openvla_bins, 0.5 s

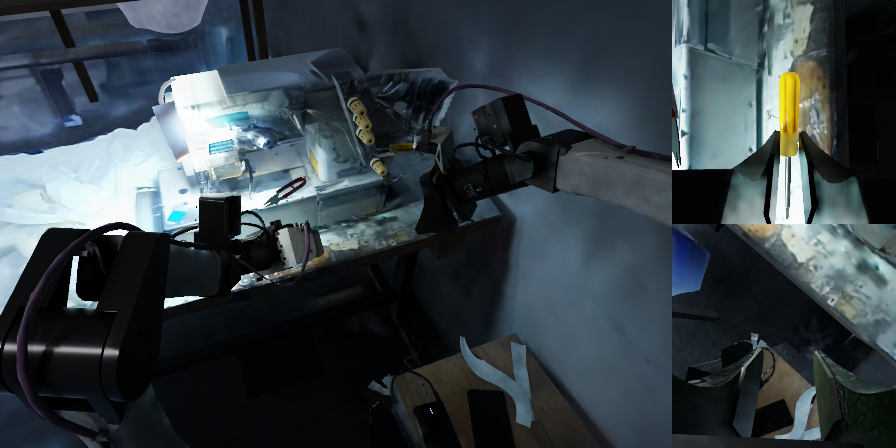R 155 -9 737, -69 24 68, 49 -54 68, 42. L -88 48 786, 63 -9 77, 26 96 -10, 15. Camera 664, 0 -70 -71

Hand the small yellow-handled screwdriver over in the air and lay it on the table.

90 138 159 131 91 110 121 152 121 133 153 138 158 0
